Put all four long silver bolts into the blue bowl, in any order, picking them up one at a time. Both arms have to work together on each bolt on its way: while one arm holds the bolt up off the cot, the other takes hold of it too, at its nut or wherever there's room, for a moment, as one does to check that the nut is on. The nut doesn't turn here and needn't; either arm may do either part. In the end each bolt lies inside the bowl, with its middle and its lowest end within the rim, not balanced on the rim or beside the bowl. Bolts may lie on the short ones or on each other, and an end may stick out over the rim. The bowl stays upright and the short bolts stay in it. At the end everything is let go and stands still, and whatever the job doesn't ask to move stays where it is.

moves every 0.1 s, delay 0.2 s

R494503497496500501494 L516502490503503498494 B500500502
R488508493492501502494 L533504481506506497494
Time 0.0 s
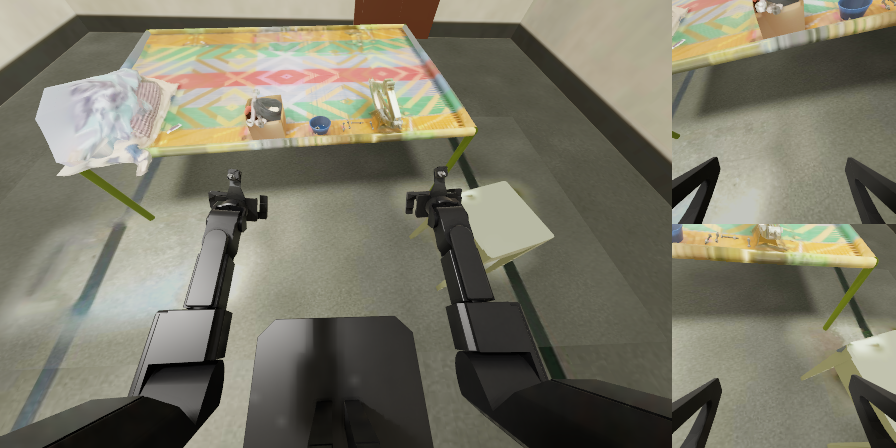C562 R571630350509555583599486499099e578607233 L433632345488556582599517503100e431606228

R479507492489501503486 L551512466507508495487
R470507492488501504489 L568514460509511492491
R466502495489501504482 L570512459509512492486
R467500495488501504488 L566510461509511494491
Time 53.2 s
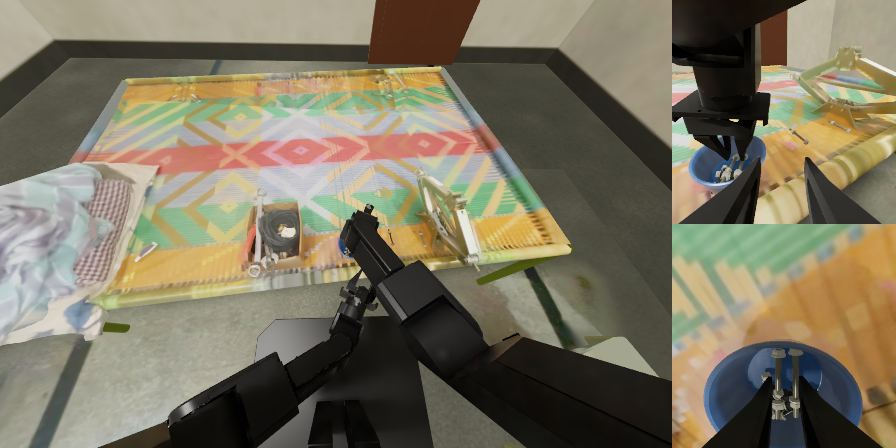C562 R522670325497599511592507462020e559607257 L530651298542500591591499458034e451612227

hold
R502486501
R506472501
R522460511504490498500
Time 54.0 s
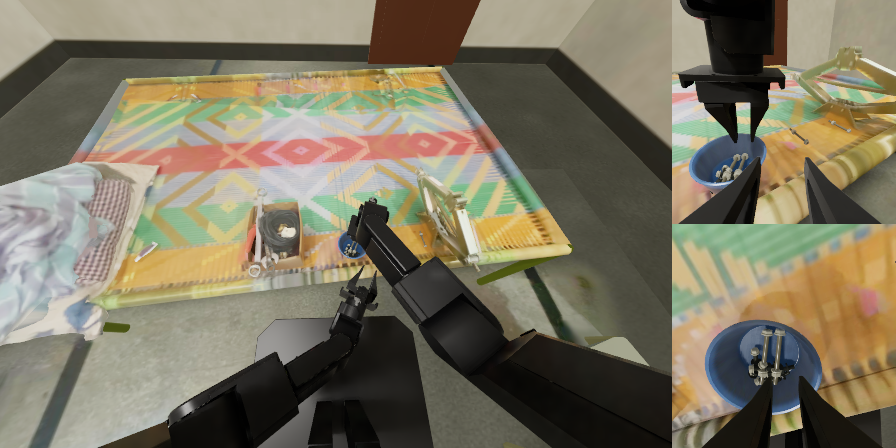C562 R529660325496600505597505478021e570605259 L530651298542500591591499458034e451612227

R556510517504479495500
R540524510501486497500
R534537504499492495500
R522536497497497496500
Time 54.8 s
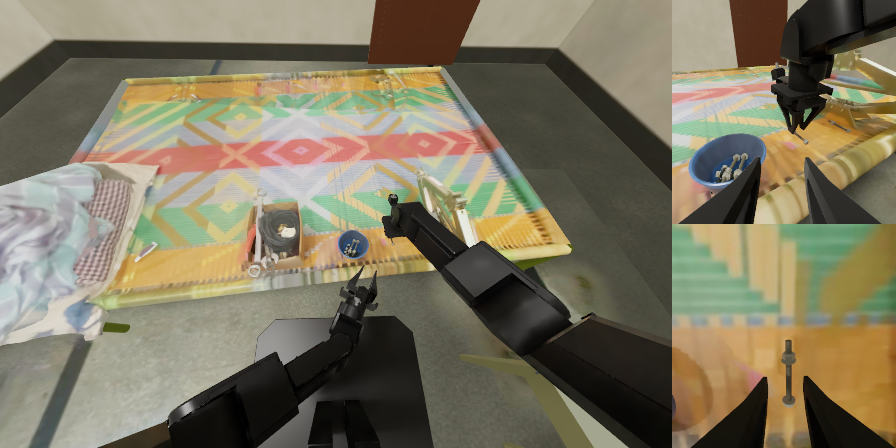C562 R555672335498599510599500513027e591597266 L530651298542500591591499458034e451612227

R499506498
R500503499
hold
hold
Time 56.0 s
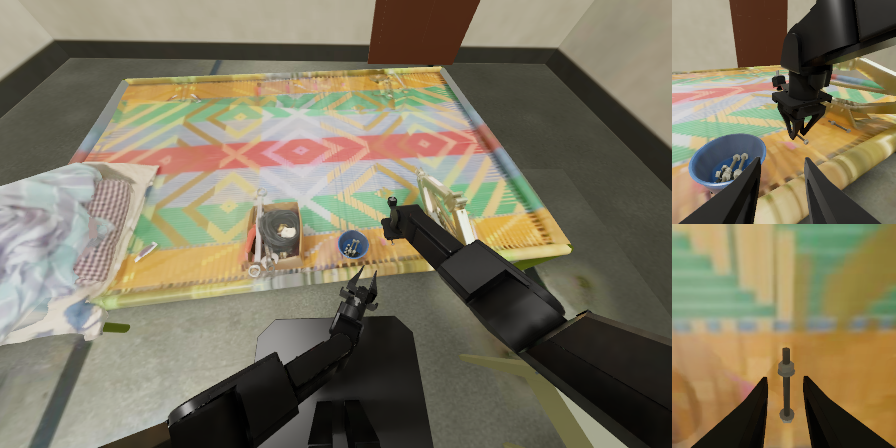C562 R555675335499600509599500513020e589597267 L530651298542500591591499458034e451612227

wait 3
R500498499
R500496499
R499484498501503500497 L506501507
R499473498502506500497 L511503514500498500500
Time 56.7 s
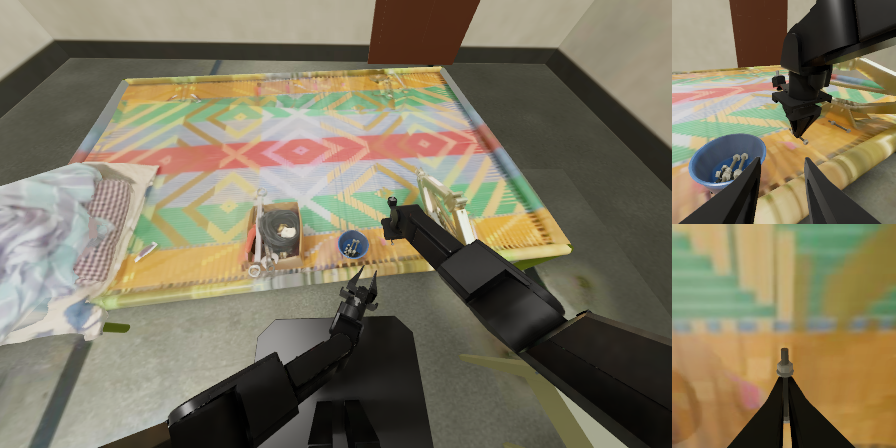C562 R555675335499600509599500513003e589597267 L530651298542500591591499458034e451612227

R489458496507512501497 L518504523
R489452490510521499497 L526501531500497499500
R477457482510522501497 L524498535501497499500
R466462479510520502497 L519500531500497500500
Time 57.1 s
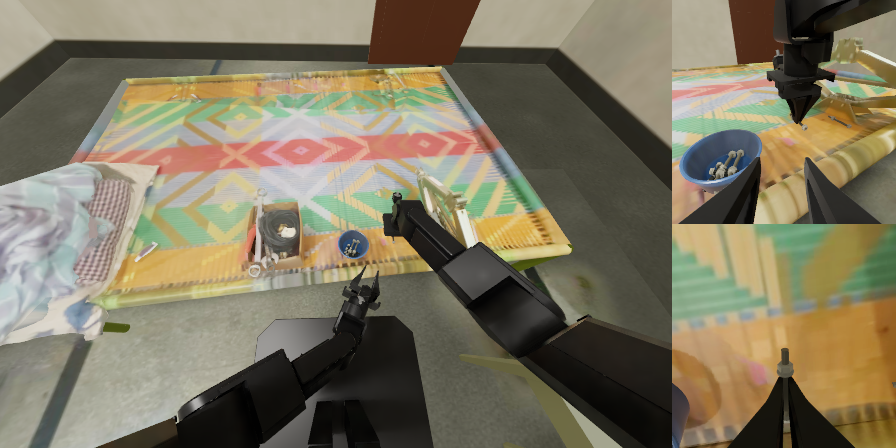C562 R556666333504599509600496494003e589598264 L533653300541501591591500459034e455612229

R461472482509515504497 L513503523
R467481484507511504497 L510501520
R486488490505505501497 L508498514
R492492495503500502497e502500496 L506496510
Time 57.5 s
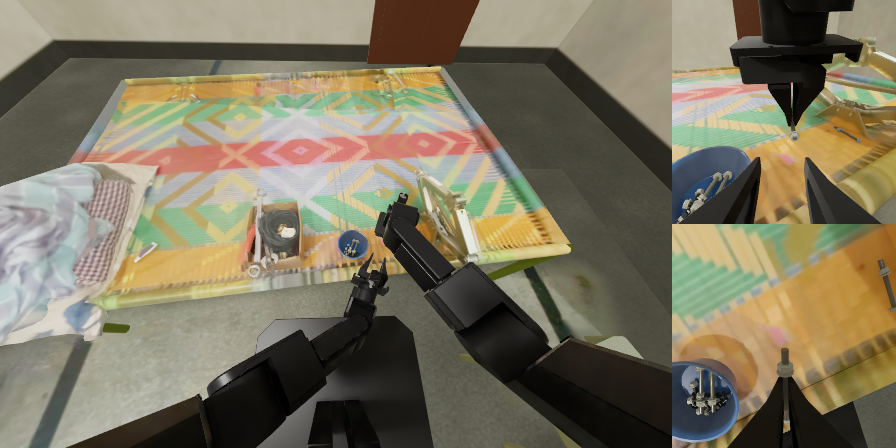C562 R548656325509598517593498464003e583604256 L538654309539501592592500461034e463611236

R497493498e505499498 L506496507
R498492500502498501497 L506496507
R502491501503499500497 L506496507
R502492501503499500497 L506496507
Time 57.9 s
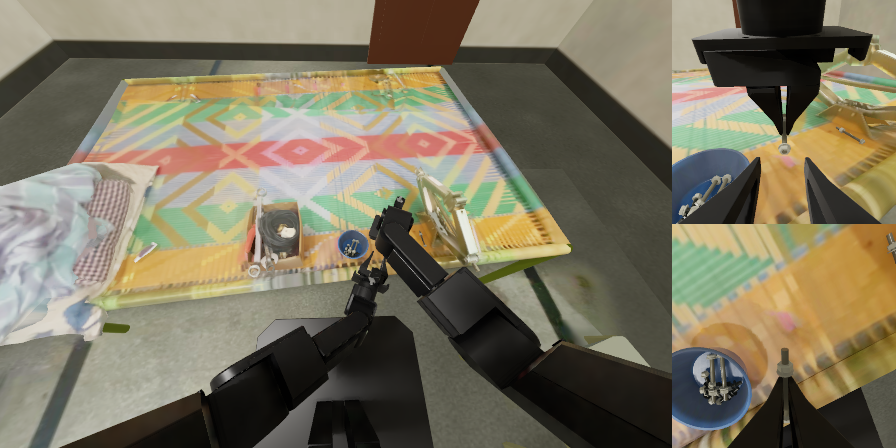C562 R544656323508598517592499461003e580605255 L538654310539501592592501461034e464611237

R503494501 L505496507
R503497500 L503498505
R502499499
hold
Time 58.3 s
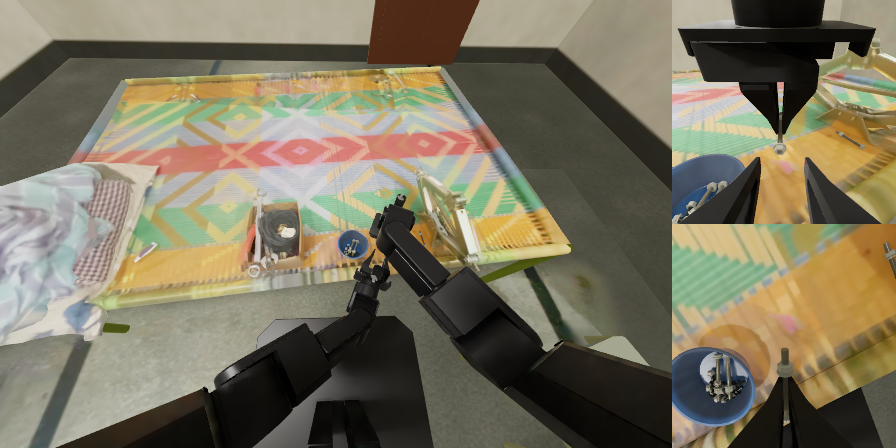C562 R544653324508598519593500462003e581605255 L540653312538501592592500462034e465611238

R500500498
hold
hold
hold
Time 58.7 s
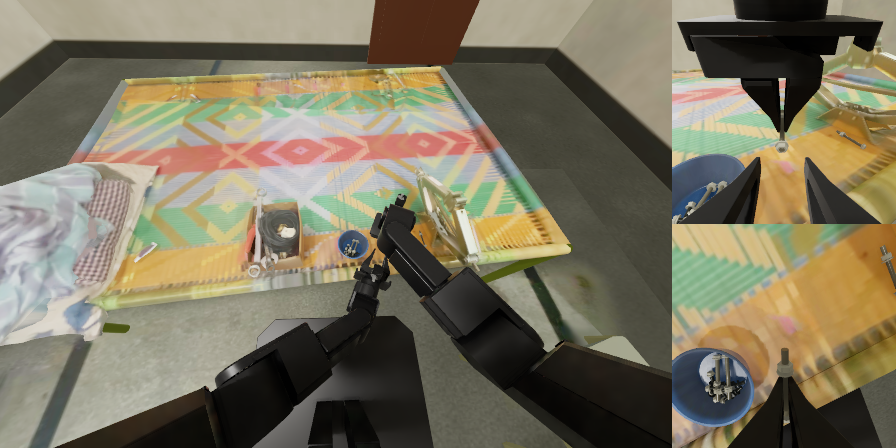C562 R544653324508598520593500462003e581605254 L540653312538501592593500462034e466610239

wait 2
L502498507
L505498515
L506496517
L505497515
L502501506500499500486
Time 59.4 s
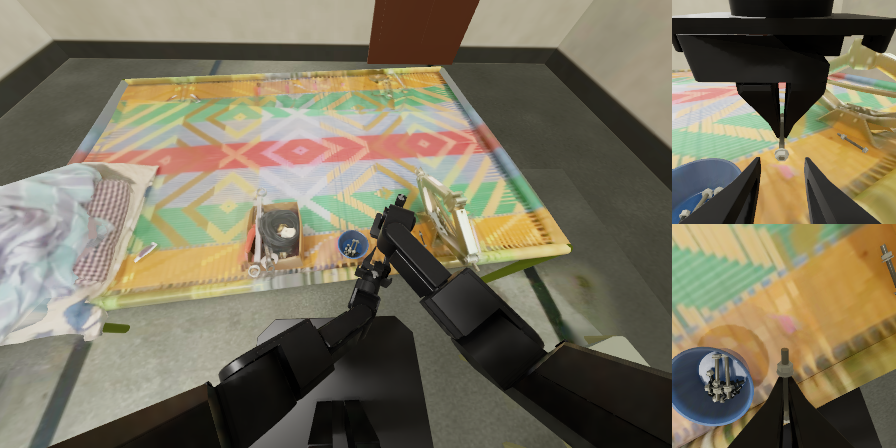C562 R544653323508598520593500462003e581605254 L541653315538501592592500462034e467610241

L499503501500499500486
L500502499500500500473
L500501499500500501481e499499505
L499501500500500501492e498499505
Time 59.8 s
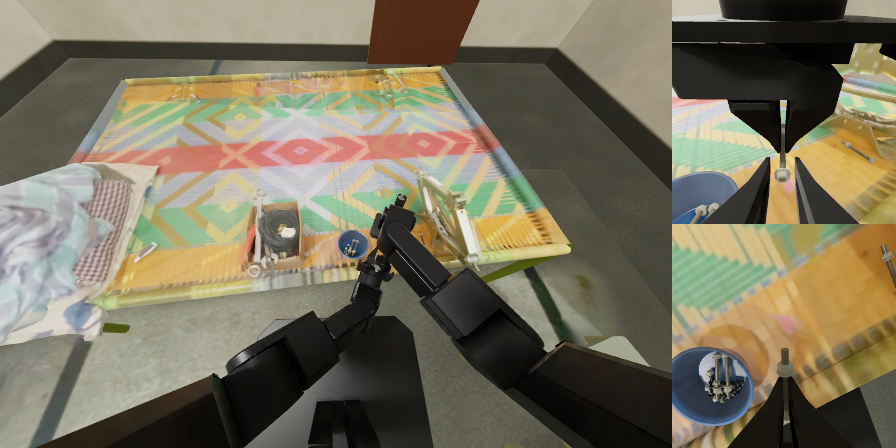C562 R544653323508598520593500462003e581605254 L542652318537500593593499463014e469609244

L500499501501501501492
L497500501500500501492
hold
hold
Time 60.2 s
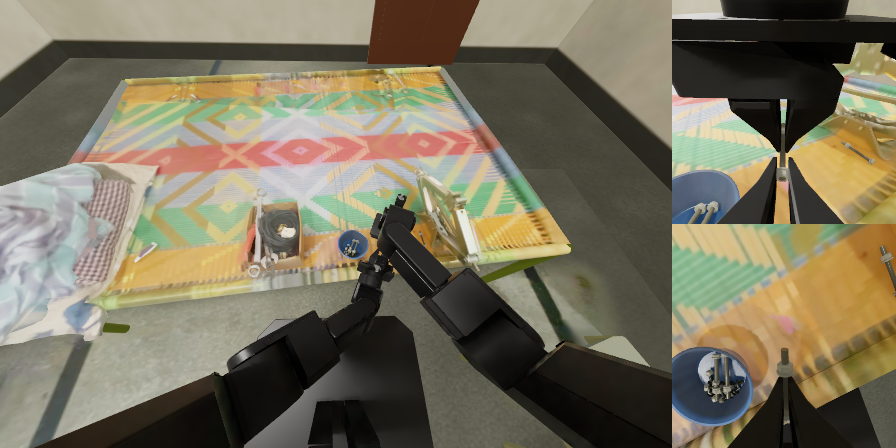C562 R544653323508598520593500463003e582605254 L542652318537500593593499463008e469609244

hold
hold
hold
hold
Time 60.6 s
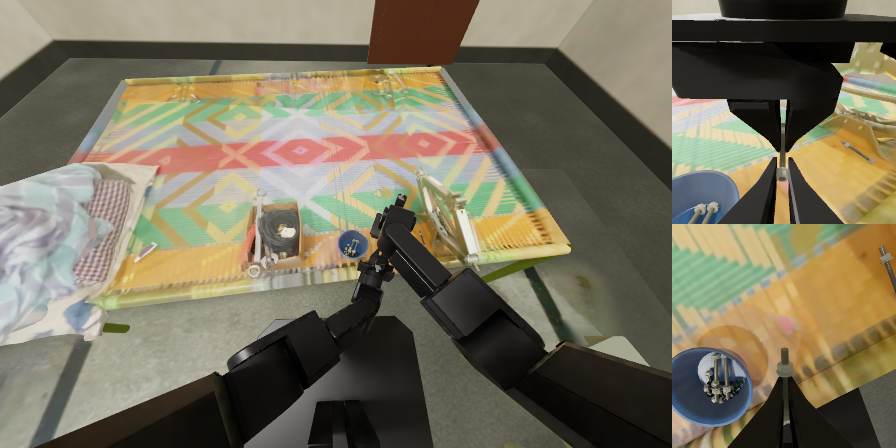C562 R544653323508598520593500463003e582605254 L542652318537500593593499463008e469609244

hold
hold
L499500500501500500527
L499500500501500500527
L499501500500500500521
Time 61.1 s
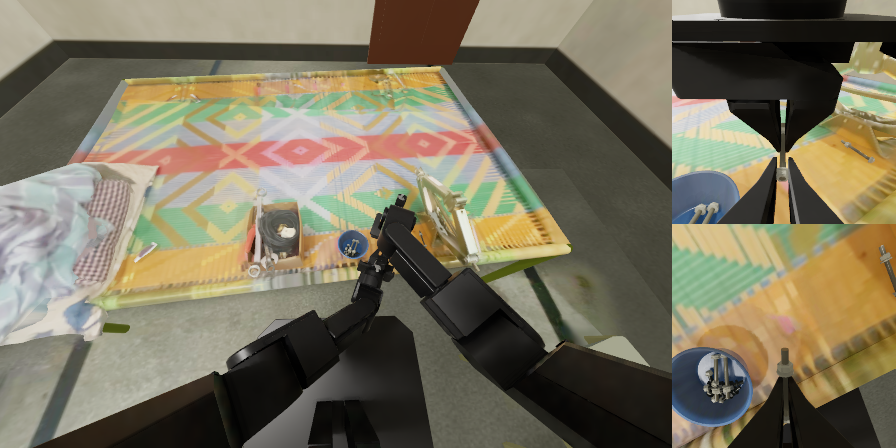C562 R544653323508598520593500463003e582605254 L542652318537501593593500463011e469609245

L499502499
L499502499
hold
hold
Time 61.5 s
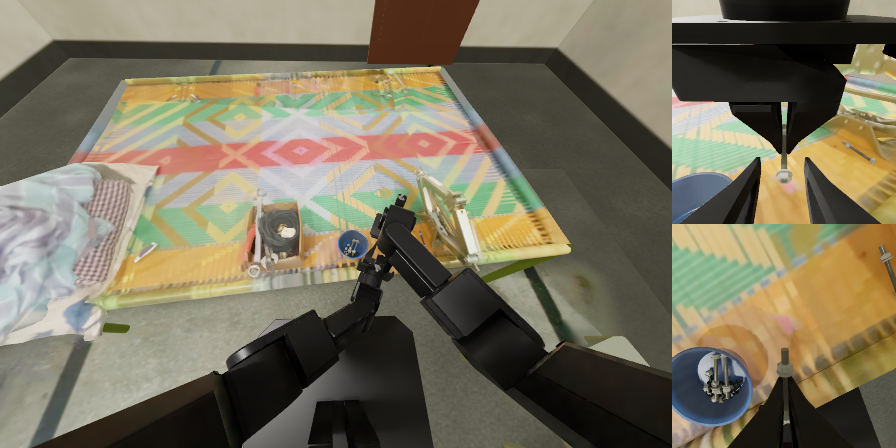C562 R544653323508598520593500463003e582605254 L542652318537500593593500463034e469609245

L492500484499501500500
L484500467499502500500
R488501501499500501497 L476499452500503499500
R475501502498500503497 L476500445498504499500
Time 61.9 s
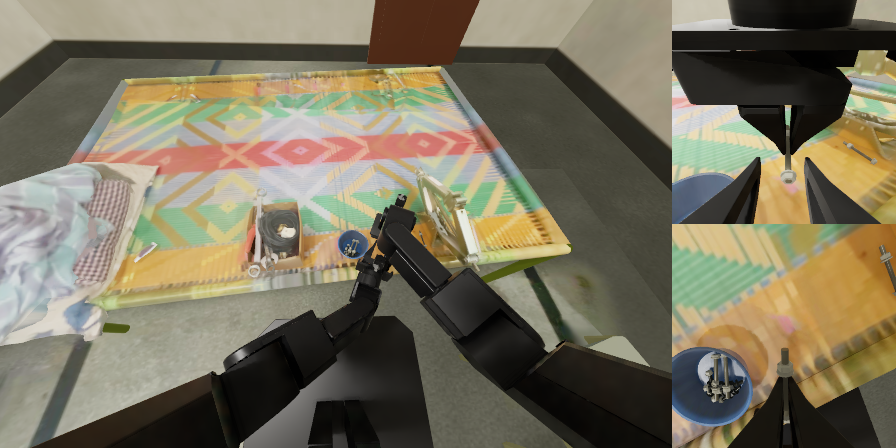C562 R544653323508598520593500463003e581605254 L540651317537500593593500463034e466609243

R458504504497500504497 L483493458499503498500
R451508506497500504497e467499521 L487488471501502497500
R455518508496499503497e465498521 L497490484501502497500
R462526508495499502497 L502495490
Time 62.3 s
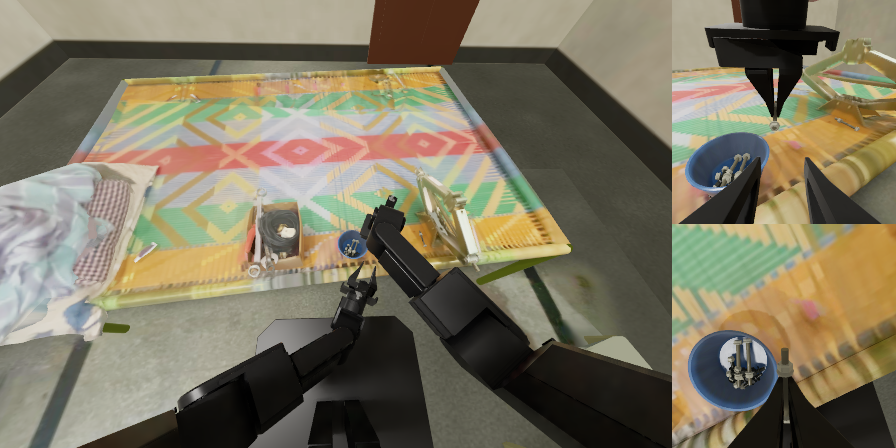C562 R533654322502598518592505462003e575606255 L529653301540501592592501460034e453611231

R474533502494501502497 L504498493
R485534500494501502497 L504498493
R498528501495502500497 L504498494
R504523500495502499497 L504498494
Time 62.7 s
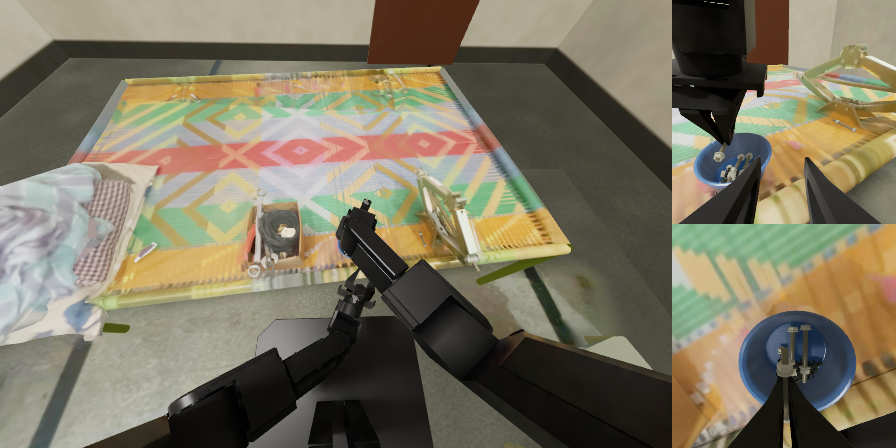C562 R518662324496599515593509464003e563606259 L528651299541500591591500459034e450611229

R500512502497501500497 L503499494
R500505503 L502499495
R499502503e501496509 L502499498
R499502503e501496509
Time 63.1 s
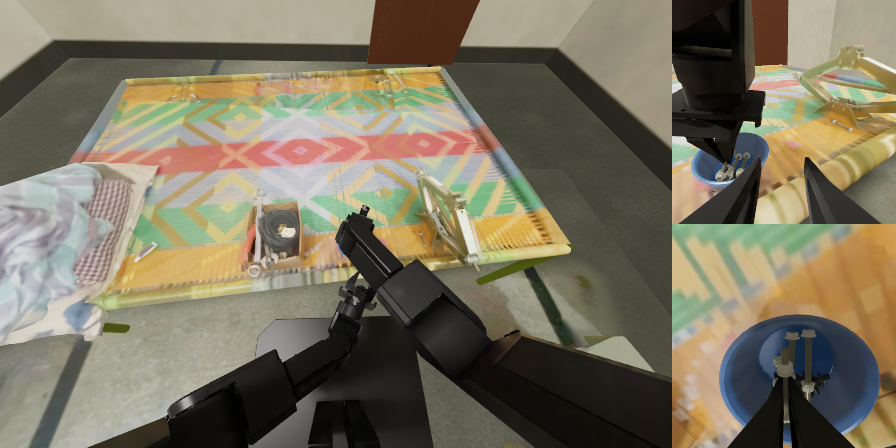C562 R518669323496599512592508463003e560606259 L529651298541500591591499459034e450611229

R503501505
R505502503
R504502500
R502501500
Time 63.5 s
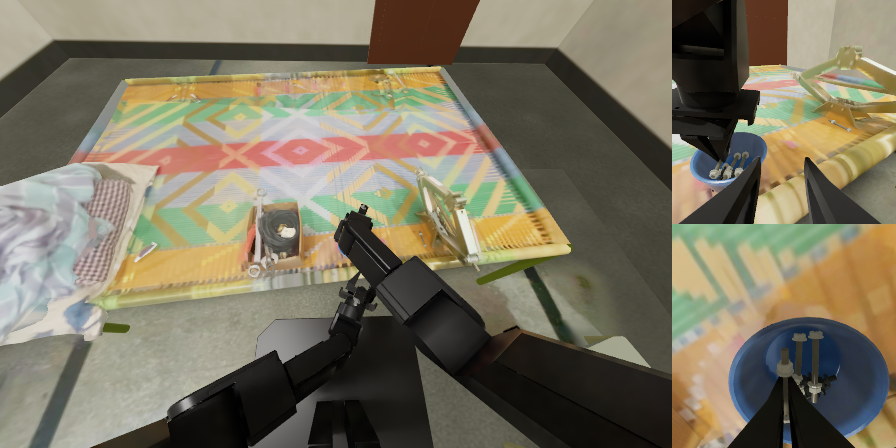C562 R517669324496599512592508462003e560605260 L529651298541500591591499459034e450611228

hold
hold
hold
hold
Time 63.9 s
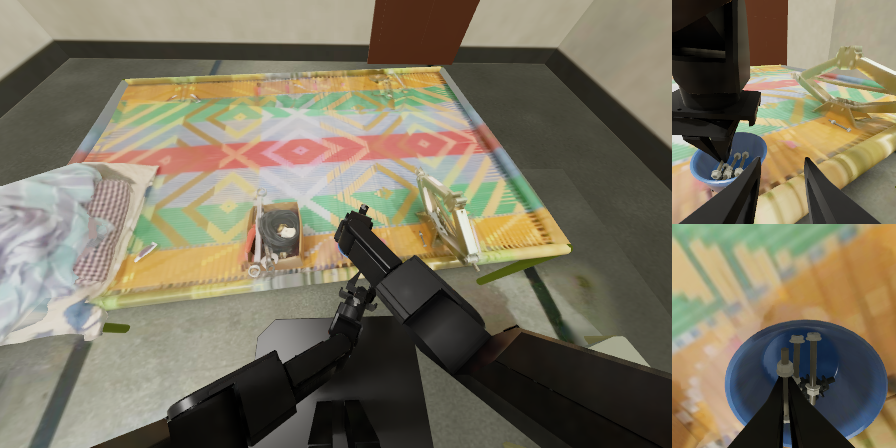C562 R517669324496599511592508462003e560605261 L529651298541500591591499459034e450611228

hold
R500500500500500500518
R500500500500500500518
R500500500500500500514
hold
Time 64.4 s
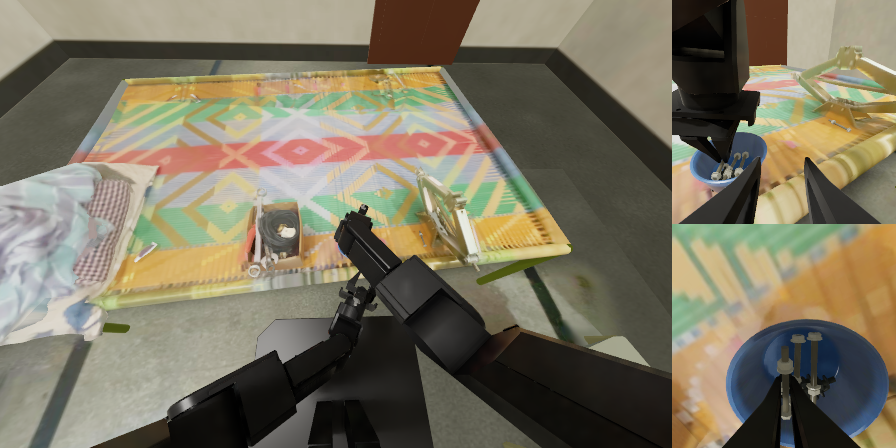C562 R517669324496599511592508462013e560605261 L529651298542500591591499459034e450611228

hold
hold
hold
R507486500
